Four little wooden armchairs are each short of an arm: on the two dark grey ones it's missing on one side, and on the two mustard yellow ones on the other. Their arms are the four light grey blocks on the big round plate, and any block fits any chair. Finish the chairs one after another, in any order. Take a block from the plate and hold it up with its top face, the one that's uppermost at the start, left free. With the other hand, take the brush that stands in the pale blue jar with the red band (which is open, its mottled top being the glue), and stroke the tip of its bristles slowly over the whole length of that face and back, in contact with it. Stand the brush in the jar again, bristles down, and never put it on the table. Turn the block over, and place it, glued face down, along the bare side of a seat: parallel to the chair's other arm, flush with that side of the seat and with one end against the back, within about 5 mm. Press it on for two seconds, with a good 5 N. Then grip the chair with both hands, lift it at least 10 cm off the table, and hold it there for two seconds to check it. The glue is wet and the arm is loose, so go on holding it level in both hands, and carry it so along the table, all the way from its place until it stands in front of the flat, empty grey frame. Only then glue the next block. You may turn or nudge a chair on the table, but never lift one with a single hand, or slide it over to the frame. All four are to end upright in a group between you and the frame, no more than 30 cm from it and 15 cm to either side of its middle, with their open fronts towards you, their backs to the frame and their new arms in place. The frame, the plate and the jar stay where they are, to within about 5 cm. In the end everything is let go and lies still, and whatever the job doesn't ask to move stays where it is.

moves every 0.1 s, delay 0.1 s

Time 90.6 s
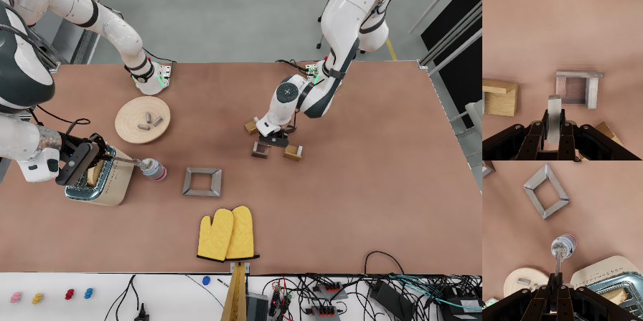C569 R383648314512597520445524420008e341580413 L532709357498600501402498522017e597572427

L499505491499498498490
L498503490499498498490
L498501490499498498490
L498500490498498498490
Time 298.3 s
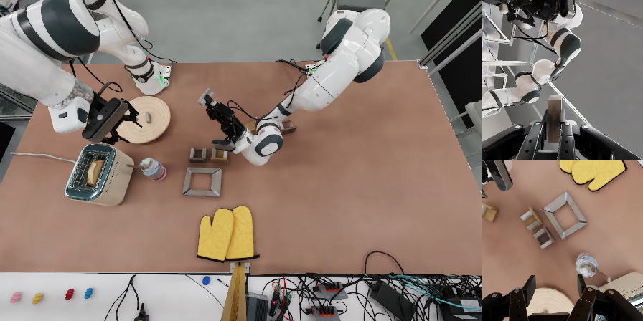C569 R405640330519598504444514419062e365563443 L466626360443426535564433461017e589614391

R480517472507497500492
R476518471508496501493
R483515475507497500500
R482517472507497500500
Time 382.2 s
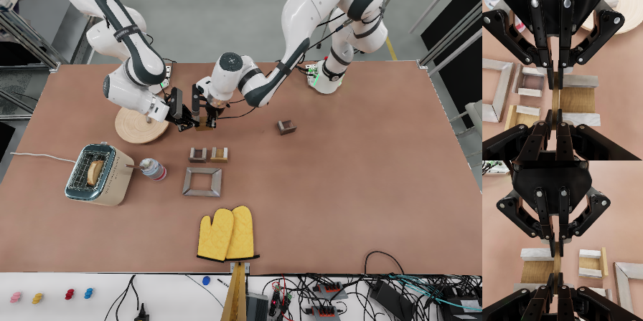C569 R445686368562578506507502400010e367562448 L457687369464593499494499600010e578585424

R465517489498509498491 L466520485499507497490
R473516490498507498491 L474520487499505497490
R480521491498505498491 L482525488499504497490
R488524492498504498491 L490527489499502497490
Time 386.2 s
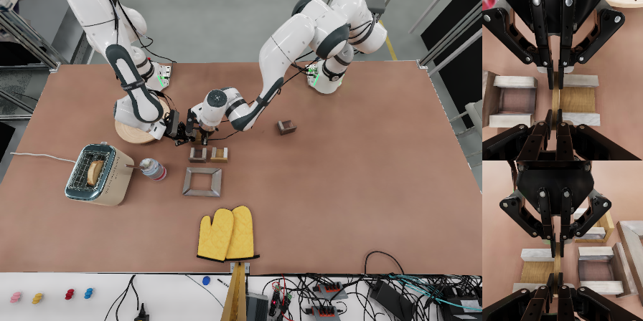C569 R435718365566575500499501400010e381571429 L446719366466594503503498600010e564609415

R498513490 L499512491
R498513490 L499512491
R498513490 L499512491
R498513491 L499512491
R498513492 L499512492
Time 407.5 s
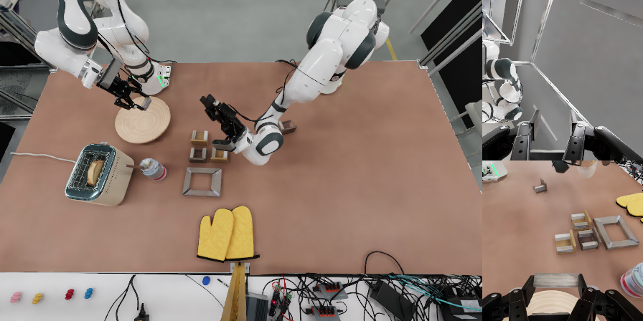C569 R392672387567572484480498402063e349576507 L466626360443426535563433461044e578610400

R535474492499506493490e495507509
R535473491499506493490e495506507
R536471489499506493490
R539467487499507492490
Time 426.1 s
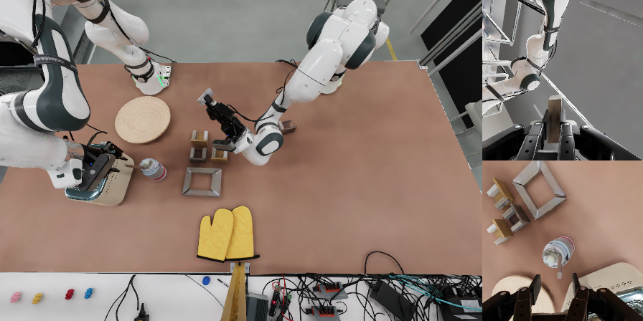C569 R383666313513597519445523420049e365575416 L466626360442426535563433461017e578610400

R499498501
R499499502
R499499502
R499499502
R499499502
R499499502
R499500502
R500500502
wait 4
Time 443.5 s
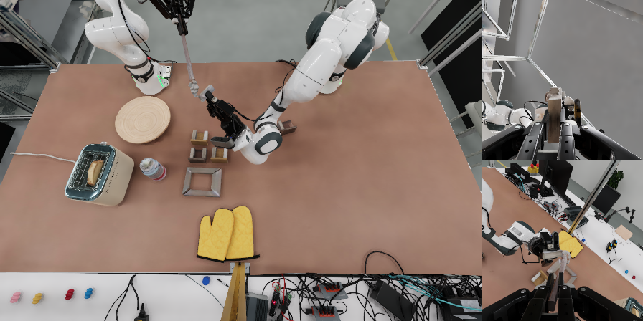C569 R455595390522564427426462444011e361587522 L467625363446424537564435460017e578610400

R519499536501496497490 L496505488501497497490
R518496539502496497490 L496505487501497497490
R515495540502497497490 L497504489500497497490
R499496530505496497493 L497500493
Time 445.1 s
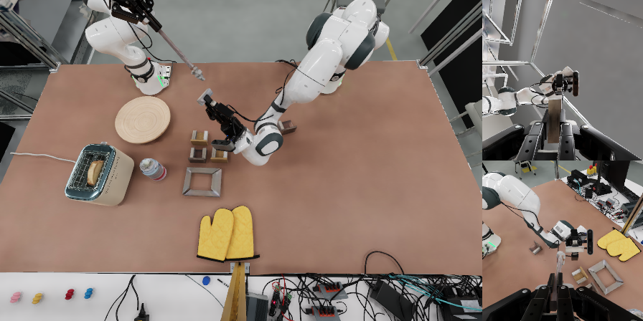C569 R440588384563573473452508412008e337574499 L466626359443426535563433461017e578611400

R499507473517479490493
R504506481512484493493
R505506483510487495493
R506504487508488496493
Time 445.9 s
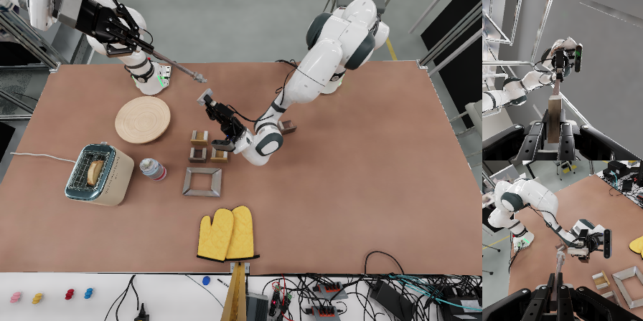C569 R436592369575567504476532408008e339565475 L466626359443426535563433461017e578611400

R505502498502495499493
R505502499501496499493
R504502498501496499493
R504503498501496499493
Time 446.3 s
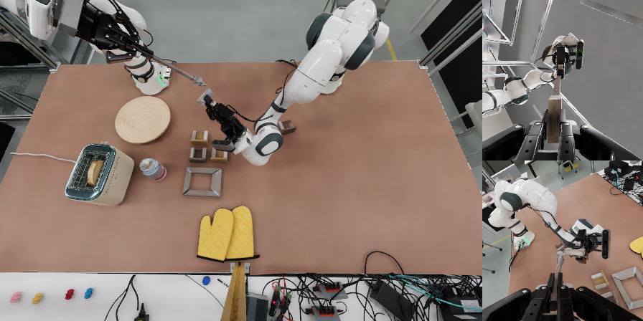C569 R436593366574567505477533408008e341564472 L466626359443426535563433461017e578611400

R504503499502496498493
R505502502502496499493
R505501505502496499493
R505500506501496499493
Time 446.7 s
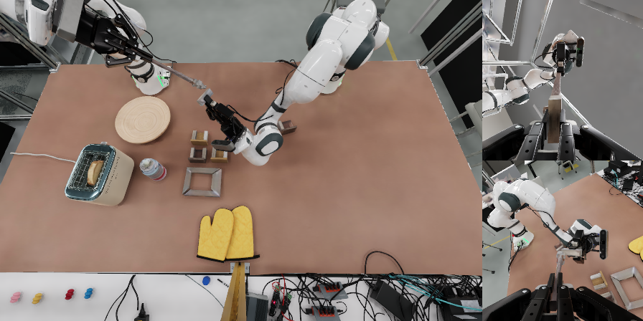C569 R435594364575566505477533408008e341564471 L466626359443426535563433461017e578611400

R505499507501496499493
R505499507501496499493
R504500506501497499493
R503500503
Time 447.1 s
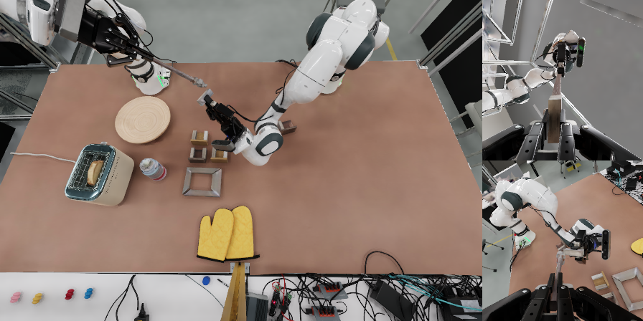C569 R436594365575566507479534408008e341564470 L466627359443426535563433461017e578611400

R502501501
hold
hold
hold
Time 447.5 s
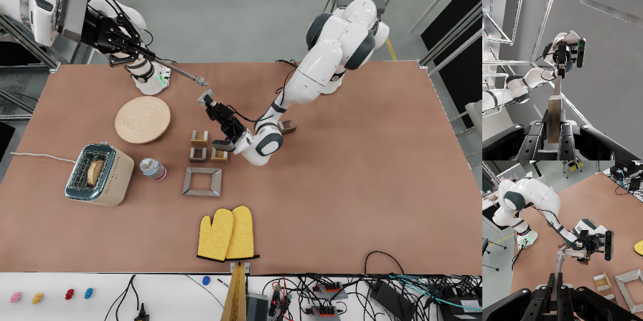C569 R437594365575566509481534408008e341564469 L466627359443426535563433461017e578611400

hold
R500501497500501498493
R501502493499502495493
R500505490499502496493
R500508488499502497493
R500510489
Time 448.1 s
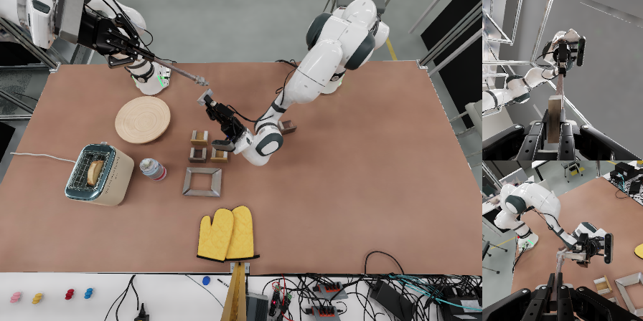C569 R437594364577563508482535408008e341564469 L466627359443426535563433461017e578611399

R501510489
R500508489
R500507489
R498506488 L500499502
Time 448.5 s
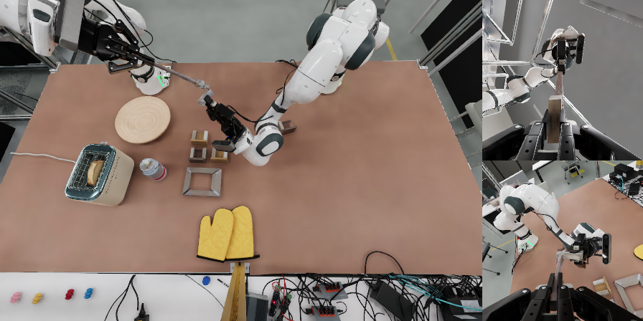C569 R436595362578562508482535408008e342563468 L466627359442426535563433461017e578611399

R497505487 L499499502
R496505486 L499499502
R496504486 L499499502
R496504486 L499499502
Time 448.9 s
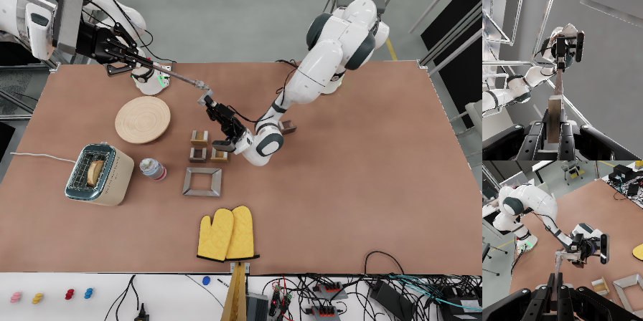C569 R435596360578562508482535408008e343563466 L466627359442426535563433461017e578611399

R496504486 L499499502
R495504485 L499499502
R495504485 L499499502
R495505485 L499499502
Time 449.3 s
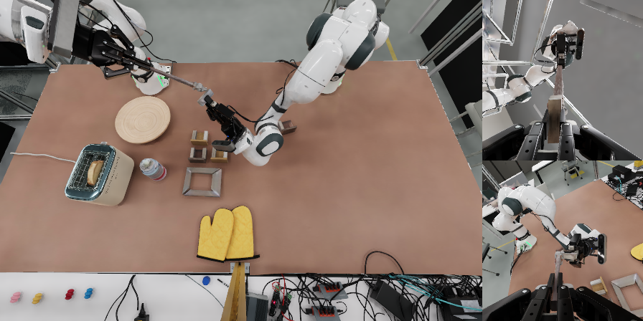C569 R434596358578561508482535408008e343563465 L466627359442426535563433461017e578611399

R495505485 L500499502
R496504485
R496504485
R496504485
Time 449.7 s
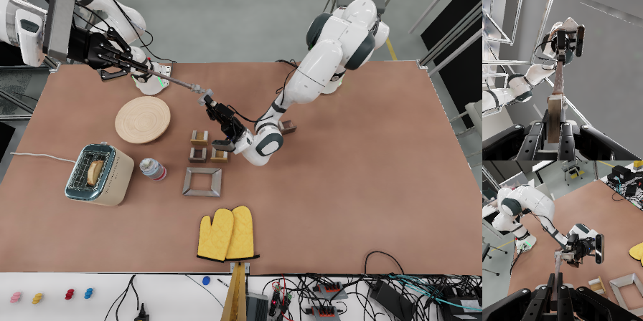C569 R433595356579561508482535408008e344563464 L466627359443426535563433461017e578611399

R496504485
R495504485
R495504485
R495504485
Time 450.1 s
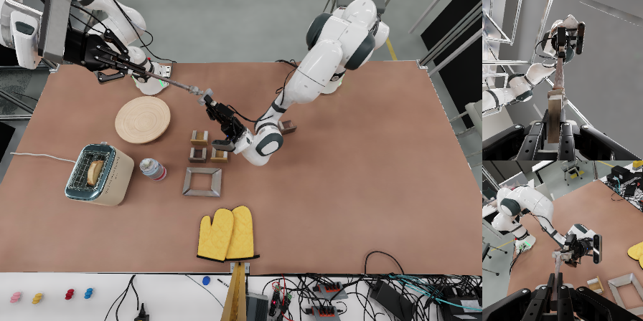C569 R432595354579561508482535408008e345563462 L466627360443426535563433461017e578611399

R495504486
R495504486
R495504486
R495504486
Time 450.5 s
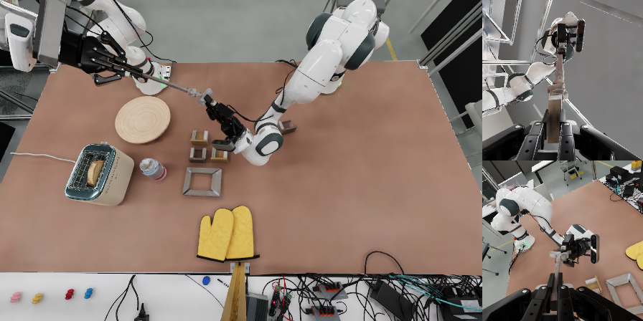C569 R430595352578561508482535408008e346562461 L466626360443426535563433461017e578611399

R495504486
R495504486
R495503486
R495503486
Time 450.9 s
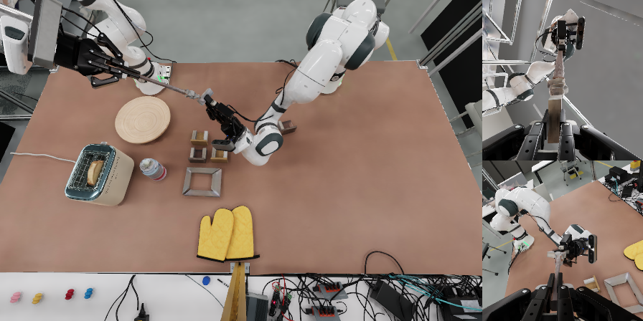C569 R429595350578561508482535408008e347562460 L466626360443426535563433461017e578611400

R494502486
R492500488
R490496491 L500502498
R485492495 L501503497
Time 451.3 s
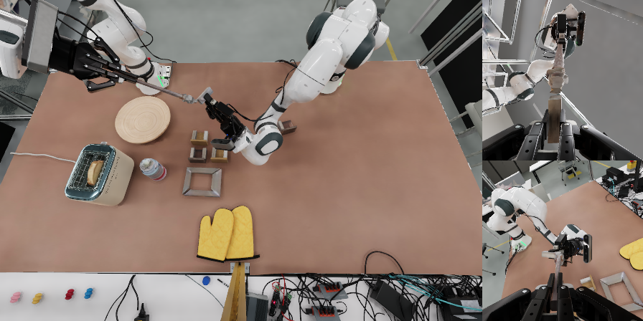C569 R427595347578562507481534408008e348562458 L466626360443426536563433461017e578610400

R480489497 L500503497
R484491498 L500502497
R488496499 L500502497
R494500499 L500501497
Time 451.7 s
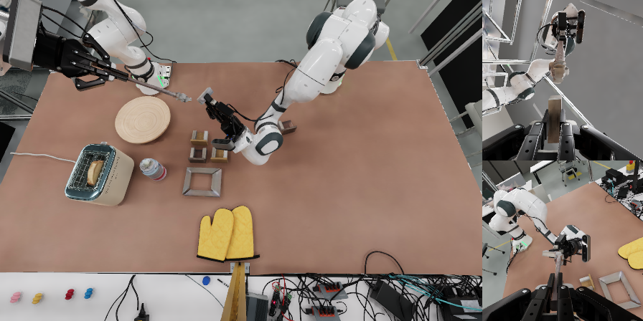C569 R423592346578562507481534408008e348562457 L466626360443426535563433461017e578610400

R496502500 L500501497
R496503500 L500501498
R496503500 L499500498
R496503500
R497503500
R498503500
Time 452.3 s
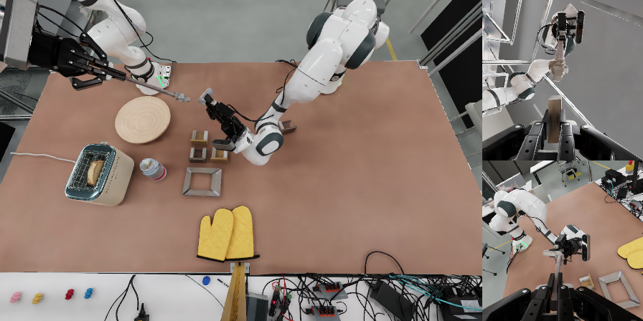C569 R422591345578562507481534408008e348562457 L466626360443426535563433461017e578610400

R499502500
R500502501
R500502501
hold
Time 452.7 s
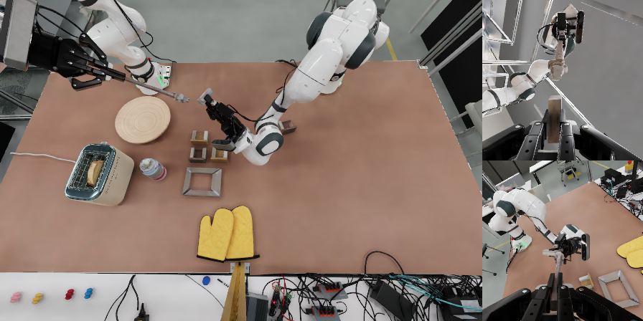C569 R422592345578562507481534408008e348562457 L466626360442426535563432461017e578610400

hold
hold
hold
hold
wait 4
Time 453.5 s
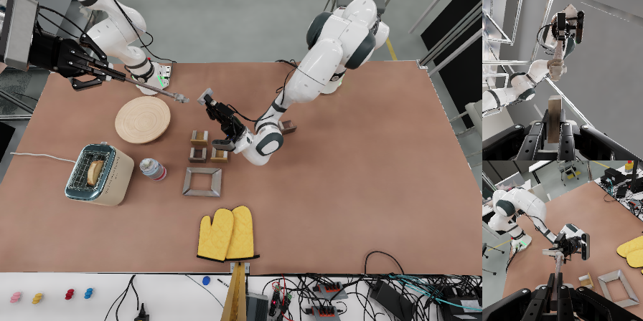C569 R422592345578562507481534408008e348562457 L466626360442426535563433462017e578610400

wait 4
R489493498
R479488495500501501493
R470497488502502506493 L506505502500499496490
R465506481503503511493 L512510504500499492490
R473510480503502511493 L513510505499499491490
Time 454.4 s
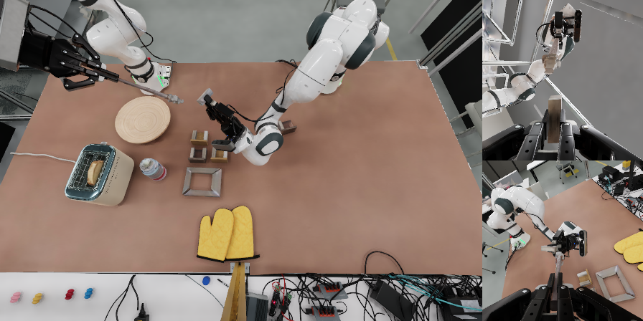C569 R416592345576564506479534408008e348562457 L466627359442426535563432462017e578610400

R479519475504503513493 L521514511498498486490
R481526471505503515493 L527516517497498481490
R486523475505503513493 L525511518497498482490
R484524473505503514493 L531512521496497479490
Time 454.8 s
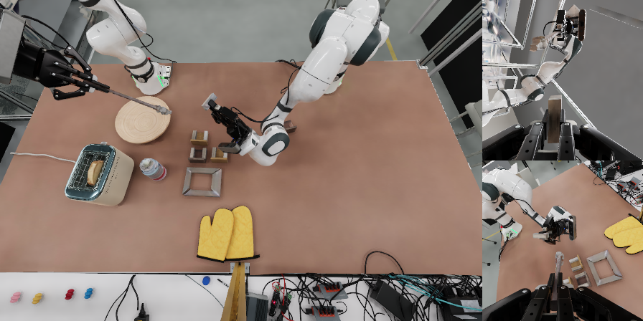C569 R409598340569572506473533410008e351562453 L469632359435433534556426462017e581606400

R481526472505504516493 L535514523496496477490
R483519477504504514493 L531513522496496480490
R481521476505504514493 L535514523496496479490
R479523475505504515493 L537517525496496477490
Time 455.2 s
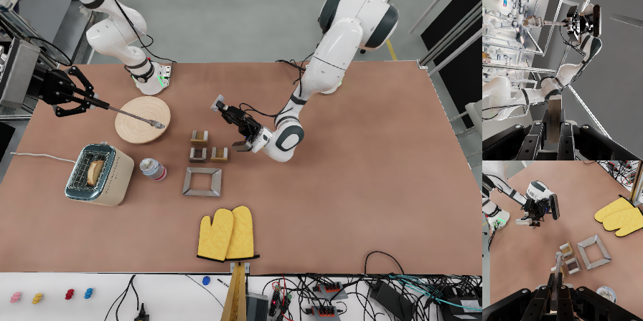C569 R404607334559581508467532412008e357563446 L476637361422447534542416465017e586595405

R482519478505504513493 L532514523496496481490
R481522475505504515493 L536515524496496479490
R480525474505504516493 L538516526496496478490
R483519477504503514493 L533513524497497481490
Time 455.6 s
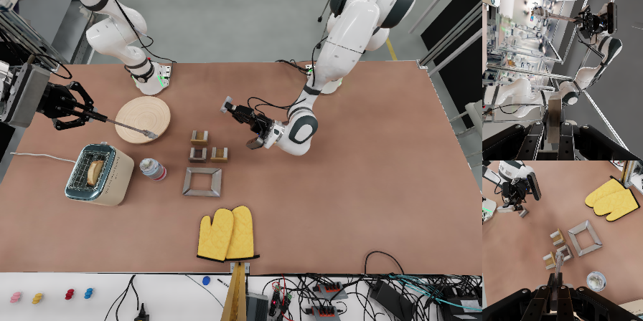C569 R398615329548587509460531414008e361564440 L483644364413464533526408469017e592585411

R482522475504504515493 L536512525497497480490
R480524474505504516493 L537514526497497478490
R483519478504504513493 L532512523498498481490
R482522477504504514493 L537512524498497480490
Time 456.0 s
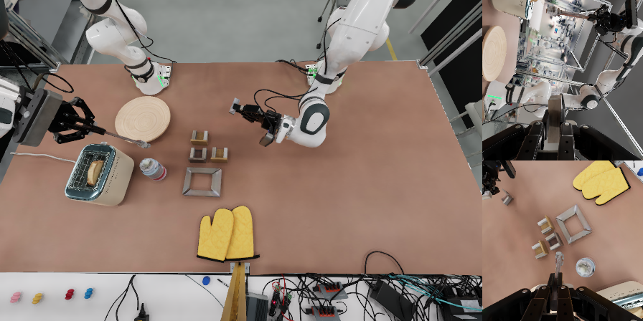C569 R392623323537592512454529416008e366566433 L490650367406483531508404474017e598577418

R481526476504504515493 L540515526498497478490
R485518481503503512493 L534511524499498482490
R487522482503503511493 L537510525498497481490
R488525483503503510493 L540513527498497479490
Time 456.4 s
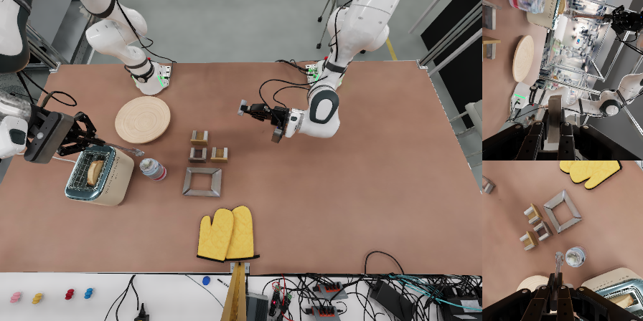C569 R387631318526596514449526418008e370569427 L498656369404503528490403476017e604571426

R490530486502503509493 L544519528498496475490
R493533487501502507493 L548519530498496474490
R497534490500502505493 L549518531497496474490
R499535494500502503493 L550518532497496474490
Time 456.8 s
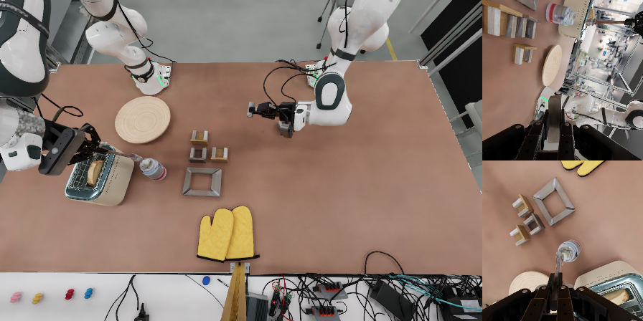C569 R384641315519597516447524419008e373572423 L507664372407528523467408479017e610566436

R501524497 L549519532497496475490
R501513499 L548520533498496475490
R502503499 L547521533498496474490
R502498498 L546522533498496474490
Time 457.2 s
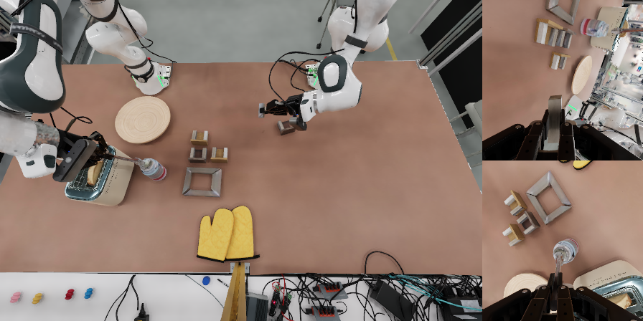C569 R384649315518597517445524420008e374573421 L520672376418554518444420480017e618562446

R502498498 L546522532497496474490
R502498498 L546523532497496475490
R502498499 L548524531497496475490
R502498500 L549525530497496474490
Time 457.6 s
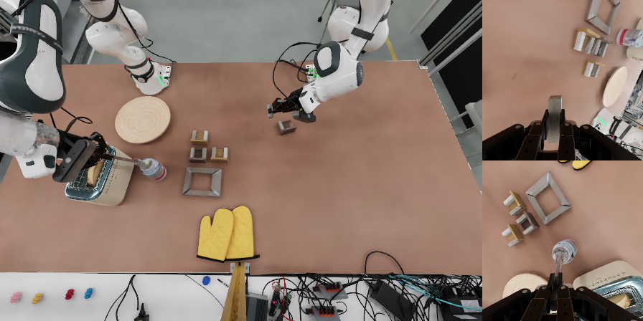C569 R384649314518597516445524420008e374573421 L531680381435575512424438480017e623561454

R502498501 L551525528497496474490
R502498501 L551525527497495474490
R501498501 L552526526497495474490
R500498501 L553526525497495474490
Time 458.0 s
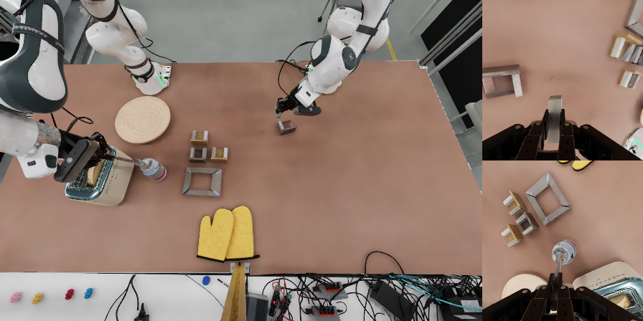C569 R384649314517597516445523419008e374573421 L542688386458590507411460478017e624561460

R499498501 L554527525496495473490
R499498501 L554527523496495473490
R499498501 L543519519497496481490
L539520515497497485490
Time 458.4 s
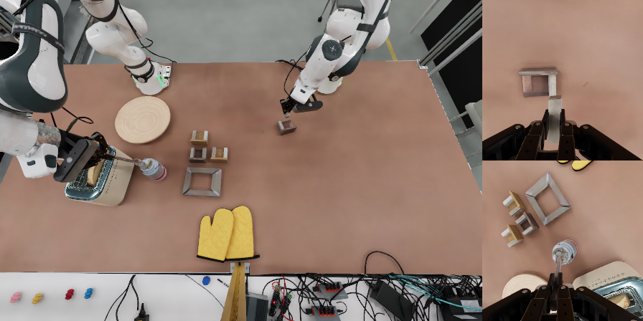C569 R384648314517597516445523420008e374573421 L552696391483598503405484475017e621561464

L536520512498498487490
L535522510498498487490
L531521509498498489490
L524522506499498492490
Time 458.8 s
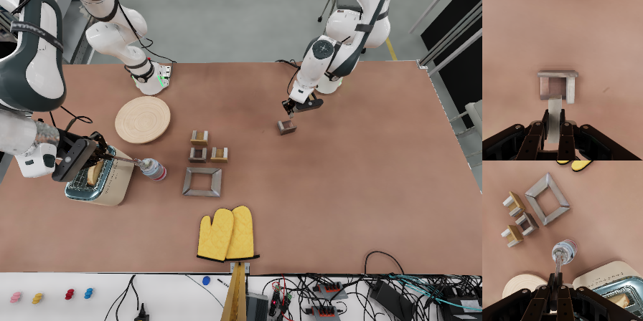C569 R384648314517597516445523420008e374573421 L558701393494600500404494473017e619561465

L520521504500499494490
L517520503500499496490
L516519503501499497490
L515518503501499497490
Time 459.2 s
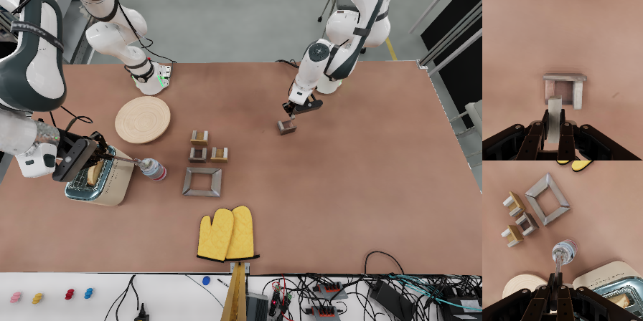C569 R384648314517597516445523420008e374573422 L560705393497600499404497473017e617561463

L515517504501500497490
L515517504500500497490
L514514505500500497490
L514511505500500497490
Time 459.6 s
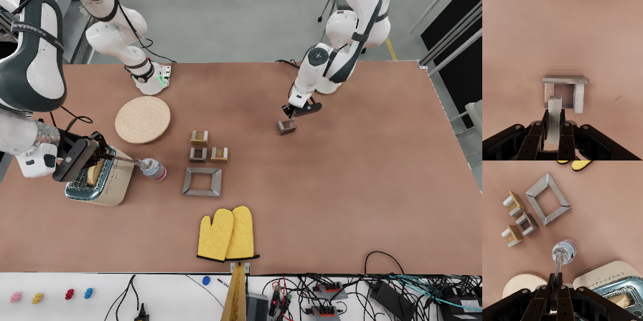C569 R384648314517597516445523420008e374573422 L561708393497600499404497473017e615561459

L515508506501499497490
L515506505501499497490
L515505505500499497490
L515505505500500497490
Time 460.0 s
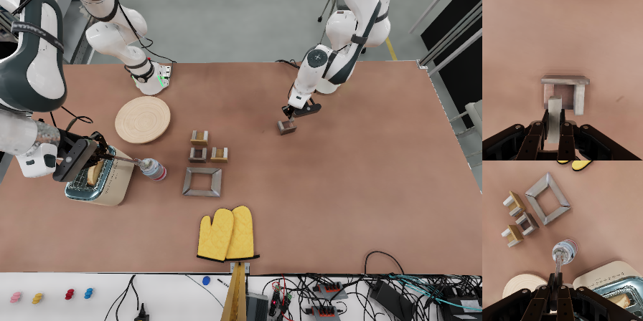C569 R384648314517597516445523420008e374573422 L561710393497600499404497472017e615561457

L513504505
L510503504
L506500502
L503498500
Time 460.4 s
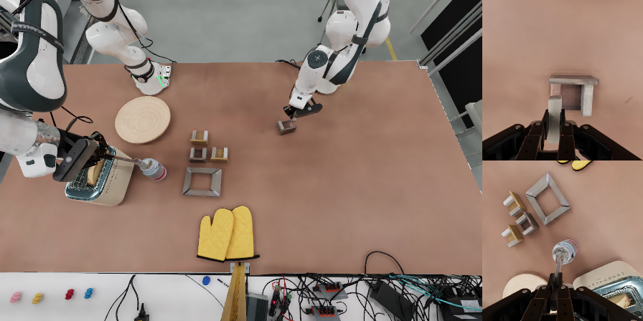C569 R384648314517597516445523420008e374573422 L564711394500600500404500472017e615561457

L502497499
L501497499
L501497499
L501497499
L501497500
L501498500
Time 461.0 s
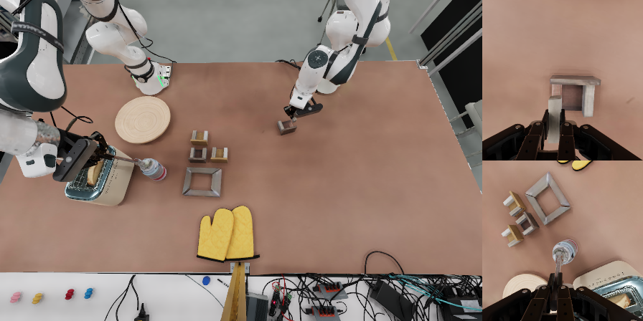C569 R384648314517597516445523420008e374573422 L564711394500600500404500472017e615561457

hold
hold
hold
hold
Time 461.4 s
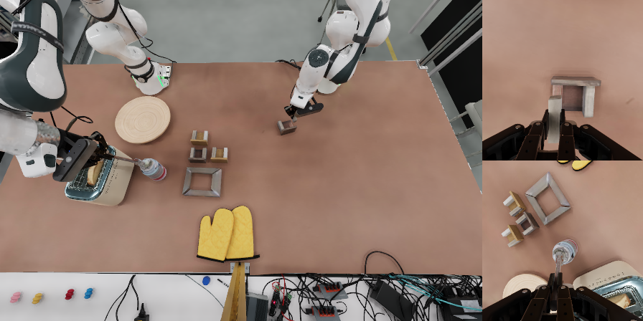C569 R384648314517597516445523420008e374573422 L564711394500600499404500472017e615561458

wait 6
R501508500
R501517501501500499493
R501526501
R501533500
R502538497
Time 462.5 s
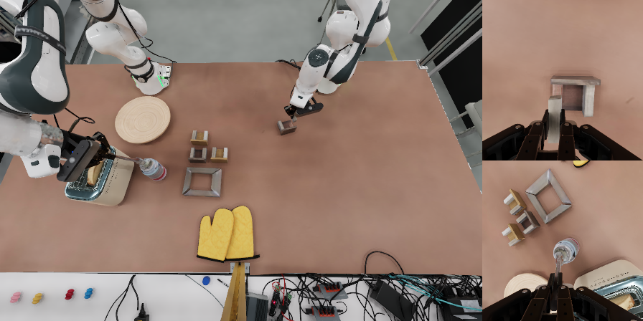C569 R384651316517597518444524421008e374573422 L564711394500600499404500472017e615561458

R504539497
R504541497
R504542496
R504545497
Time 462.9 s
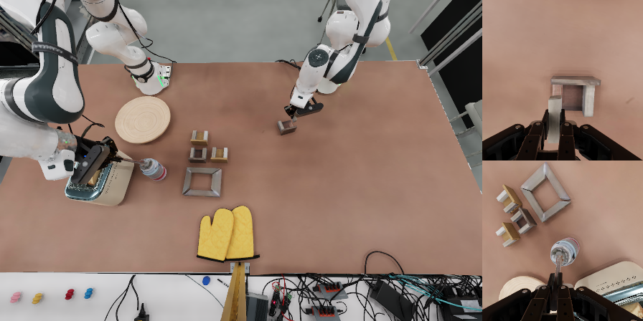C569 R384661317517597518444524421008e375573422 L564711394500600499404500472017e615561458

R504548498
R505549498
R505550498
R505543496
